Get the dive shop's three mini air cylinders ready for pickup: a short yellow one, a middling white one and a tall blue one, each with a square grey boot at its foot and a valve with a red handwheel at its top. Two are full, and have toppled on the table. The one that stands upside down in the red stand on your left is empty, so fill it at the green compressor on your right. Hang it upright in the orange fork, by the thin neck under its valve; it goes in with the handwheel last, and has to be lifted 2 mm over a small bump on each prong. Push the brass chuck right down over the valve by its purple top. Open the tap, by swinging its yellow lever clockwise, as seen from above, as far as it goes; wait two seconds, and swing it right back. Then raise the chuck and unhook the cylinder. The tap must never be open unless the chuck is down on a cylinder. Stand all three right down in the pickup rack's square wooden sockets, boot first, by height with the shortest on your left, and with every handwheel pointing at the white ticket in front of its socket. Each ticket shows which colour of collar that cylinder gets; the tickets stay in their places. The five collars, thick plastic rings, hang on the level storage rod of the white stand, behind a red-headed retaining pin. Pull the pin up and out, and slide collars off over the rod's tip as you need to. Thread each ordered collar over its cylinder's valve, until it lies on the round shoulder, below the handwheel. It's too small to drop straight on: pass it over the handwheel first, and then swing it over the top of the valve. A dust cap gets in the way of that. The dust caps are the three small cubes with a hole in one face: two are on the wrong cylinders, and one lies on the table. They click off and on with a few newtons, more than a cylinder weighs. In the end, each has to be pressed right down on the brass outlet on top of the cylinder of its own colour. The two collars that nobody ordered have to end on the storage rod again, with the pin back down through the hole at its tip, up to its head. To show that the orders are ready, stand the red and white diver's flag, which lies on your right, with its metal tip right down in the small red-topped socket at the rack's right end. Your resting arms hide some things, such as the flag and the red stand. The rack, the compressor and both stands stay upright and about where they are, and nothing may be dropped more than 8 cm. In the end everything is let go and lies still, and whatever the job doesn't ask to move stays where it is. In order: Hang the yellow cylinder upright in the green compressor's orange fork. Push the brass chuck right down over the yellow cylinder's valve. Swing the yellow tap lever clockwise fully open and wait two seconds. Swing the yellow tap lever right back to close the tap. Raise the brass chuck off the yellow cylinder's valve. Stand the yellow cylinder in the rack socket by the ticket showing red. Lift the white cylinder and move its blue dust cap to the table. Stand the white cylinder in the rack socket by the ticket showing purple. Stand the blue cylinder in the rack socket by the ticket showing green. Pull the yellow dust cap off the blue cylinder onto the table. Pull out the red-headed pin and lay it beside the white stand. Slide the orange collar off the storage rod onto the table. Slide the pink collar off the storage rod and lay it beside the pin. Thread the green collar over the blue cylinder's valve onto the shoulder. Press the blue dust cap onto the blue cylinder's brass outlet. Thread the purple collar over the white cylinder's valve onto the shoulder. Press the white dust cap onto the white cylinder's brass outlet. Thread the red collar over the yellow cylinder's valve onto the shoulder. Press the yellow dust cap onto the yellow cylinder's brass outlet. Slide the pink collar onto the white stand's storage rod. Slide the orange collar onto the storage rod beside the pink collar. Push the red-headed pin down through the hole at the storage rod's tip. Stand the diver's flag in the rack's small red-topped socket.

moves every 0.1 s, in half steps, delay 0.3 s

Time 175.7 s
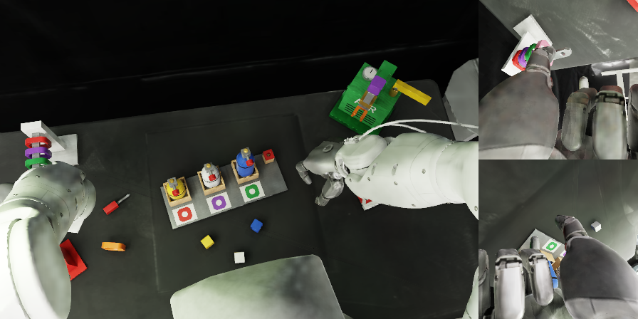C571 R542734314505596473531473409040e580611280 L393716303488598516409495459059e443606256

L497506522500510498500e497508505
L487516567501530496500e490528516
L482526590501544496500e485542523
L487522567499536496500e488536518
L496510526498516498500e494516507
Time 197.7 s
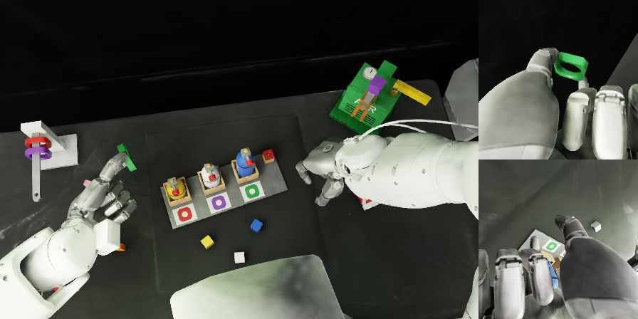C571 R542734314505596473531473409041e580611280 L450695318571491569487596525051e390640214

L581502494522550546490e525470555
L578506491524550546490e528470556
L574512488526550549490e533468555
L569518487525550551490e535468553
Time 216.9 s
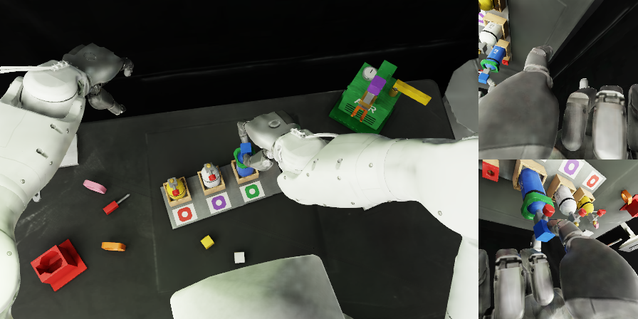C571 R503719332474597503502503400028e569613282 L436703359503599513509487599067e419632256

hold
hold
hold
R504492501
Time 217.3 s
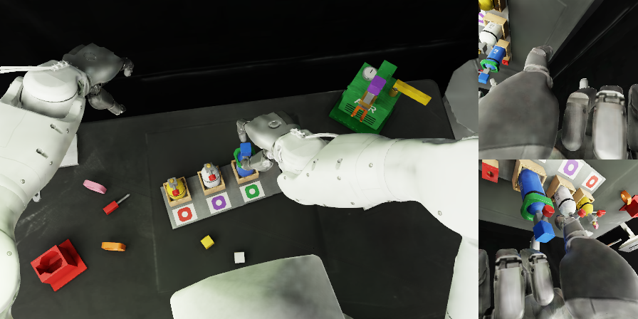C571 R503719332474597503502503400039e569613282 L436703359503599513509487599067e419632256

R506482499
R506478499
R506476499
R506476499
R506478499
R502488498
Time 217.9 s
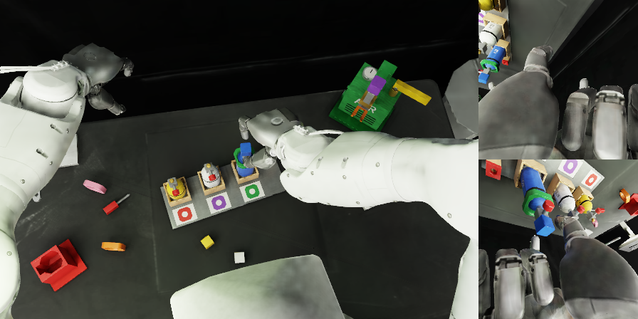C571 R505715332474597503502503400039e571610281 L436703359503599513509487599067e419632256

Re493492496
Re490494498
hold
hold
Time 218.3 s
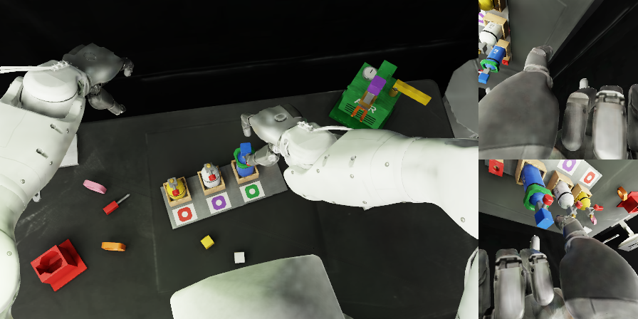C571 R505712332474597503502503400039e572608279 L436703359503599513509487599067e419632256

R536464541513508497500e520484486
R618380621543528489500e559454456
R680312657564544488500e588440430
R652340610551536493500e571456438
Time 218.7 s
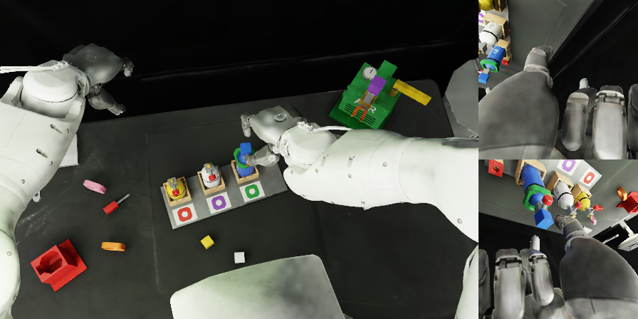C571 R508709335475597507500507400039e575605276 L436703359503599513509487599067e419632256

R565430541521514499500e531484472
R513488507
hold
hold
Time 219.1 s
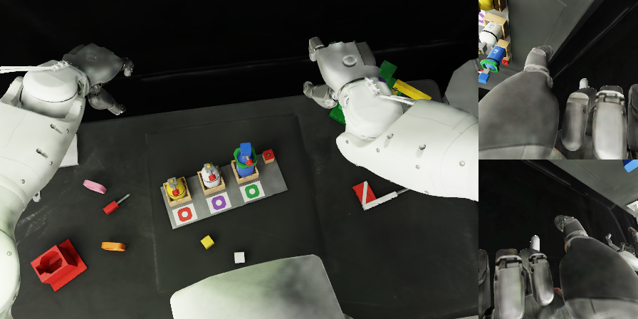C571 R536680358487589543479540411039e586598267 L436703359503599513509487599067e419632256

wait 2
Le500500500
L506500499499498496500e500500500
L513498499500498490500e498502500
L519498498499498485500e495504497
L523498497500496480500e493506496
L528496494499494475500e491504494
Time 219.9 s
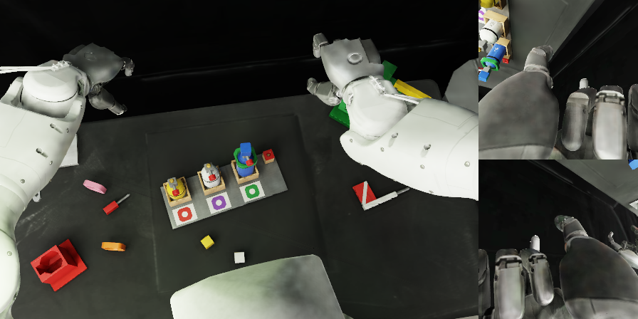C571 R536681358487589543480540411039e586598267 L438703359506599513507487599067e419632256

L530492494498492471500e491506494
L531488497499492467500e489508493
L533486497500492465500e487508493
L535480498501490461500e488508491
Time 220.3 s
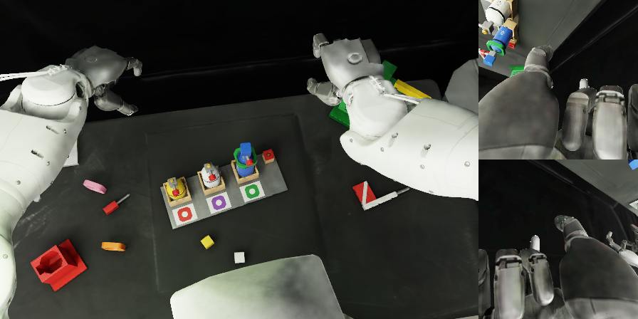C571 R536681358487589543480540411039e586598267 L444702358524596513500487599067e417633255

L533474499499486457500e486510491
L529470500500486455500e484510490
L524466503500484453500e484510488
L520462504498482452500e484512488
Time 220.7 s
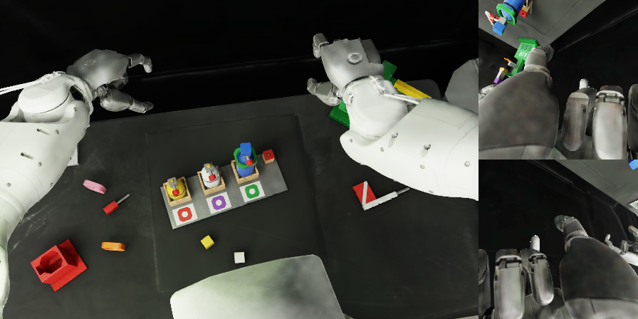C571 R536681358487589543480540411039e586598267 L452698358550585516489489599067e414635254

L511458507499480451500e483512486
L502456509499478449500e483512486
L494456509499476449500e483512486
L485454511497474448500e483512484
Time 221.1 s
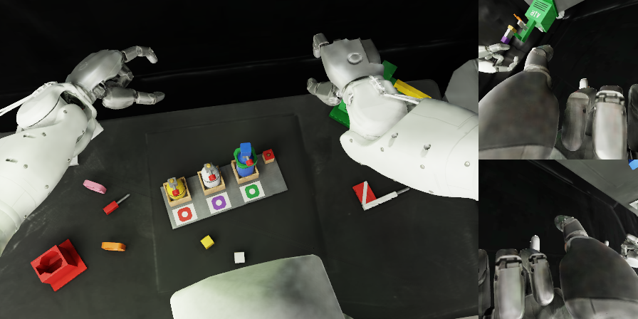C571 R536681358487589543480540411039e586598267 L456689359575562524472496596067e411637251

L475456511496474446500e483512484
L467462511496472446500e483512484
L457466511493470447500e484512482
L451472509493470449500e484512482
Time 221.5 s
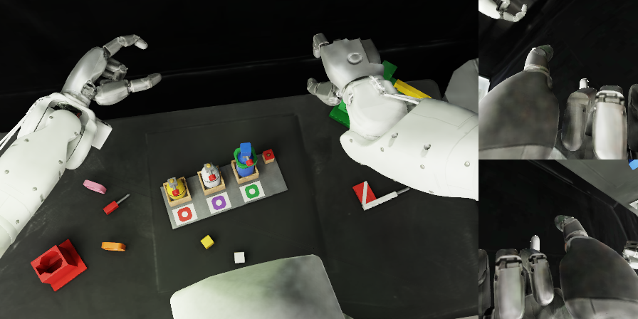C571 R536681358487589543480540411039e586598267 L454680361587529539456513589067e408640248

L443480506491468449500e484512482
L440488503489468448500e484512480
L436496502489470450500e484512480
L435504498488470452500e486510480
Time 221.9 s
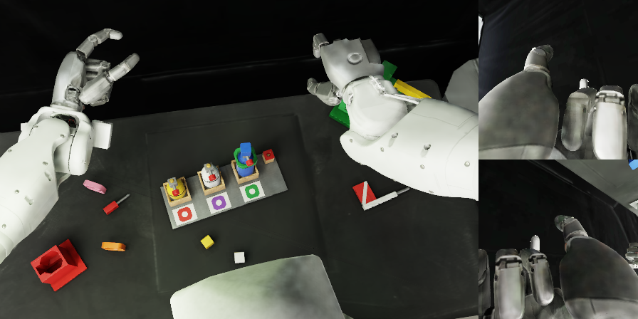C571 R536681358487589543480540411039e586598267 L444674363581497558447538576067e404643244

L434512493486468454500e486510480
L436518492483470455500e486510480
L440526486483472455500e486510480
L444532483483472457500e488508481
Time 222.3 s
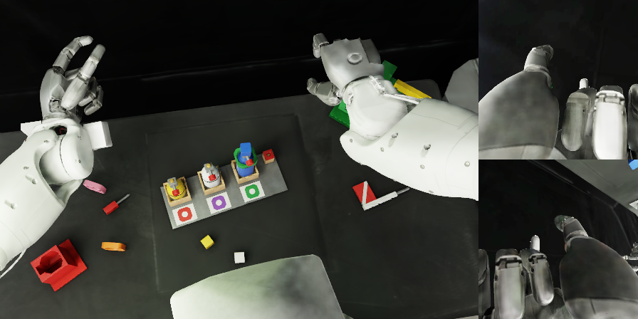C571 R536681358487589543480540411039e586598267 L430674363560477577450564558067e401645240

L451536481483474459500e488508481
L456538478482476461500e488508481
L461542475482478463500e488508481
L469542473482480463500e490506481
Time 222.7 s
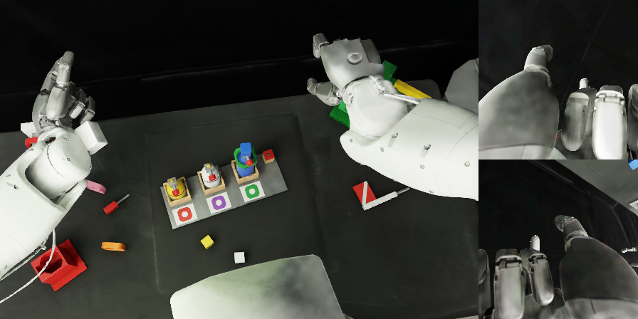C571 R536681358487589543480540411039e586598267 L419681360534473590465585539067e398647236

L476540472481480465500e491506484
L479538473482482469500e491506484
L484538472484486472500e493504484
L488536473485486474500e493504486
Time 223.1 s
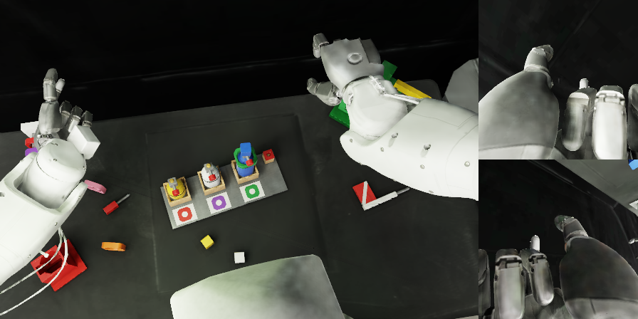C571 R536681358487589543480540411039e586598267 L412690354512480597486597522067e396648233

L494532474485488476500e494504488
L497528477486490478500e494504488
L498522481490492481500e496502491
L498518483491494486500e496502491
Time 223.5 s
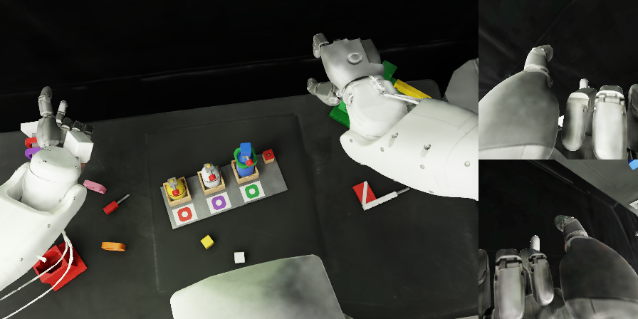C571 R536681358487589543480540411039e586598267 L410698348498492600506599508067e395649229

L499514485492494488500e497502493
L500512490495496493500e499502496
L499506494497498497500e498500498
Le498500498
